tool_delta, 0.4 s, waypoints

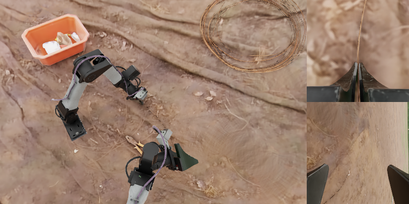R 139 1048 166, 89 29 36, 39 -89 -24, 87. L -64 1353 523, 65 60 -46, -57 -1 -82, 2. Camera 1381, 0 93 36, 100 0 0

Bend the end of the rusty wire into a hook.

R500499502501500500500 L503498498500499500498
